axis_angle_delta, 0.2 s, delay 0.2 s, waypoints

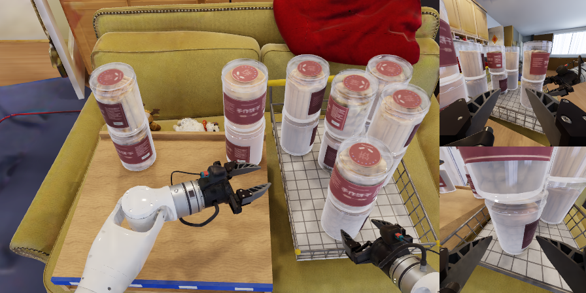R 434 -310 135, 84 27 -46, 31 -95 1, 87. L 520 -61 247, 34 -94 -7, -94 -34 0, 49. Camera 4 -1 966, 65 4 -76, 1 -100 -4

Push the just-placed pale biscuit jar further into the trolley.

right position: 1.6 1.5 -1.8; rotation: -0.09 0.66 -0.75 4.7; gripper: 8.1
left position: 1.2 5.0 -1.0; rotation: 0.27 0.09 0.96 5.2; gripper: 2.8
